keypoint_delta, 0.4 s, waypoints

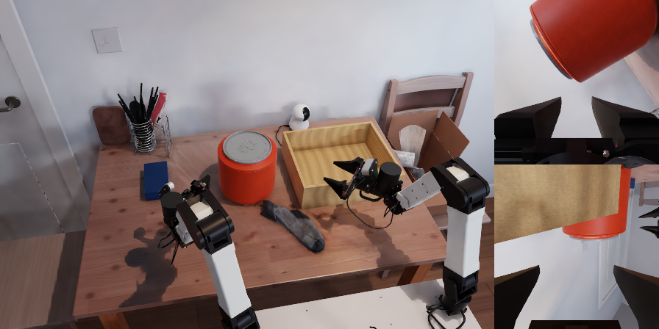R 276 955 954, -87 3 49, -49 -5 -87, 88. L -134 948 907, 42 1 91, -49 84 22, 39. Camera 1113, 0 69 72, 100 0 0

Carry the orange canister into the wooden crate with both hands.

R411508608436494432508499407 L461514603577504457532495474
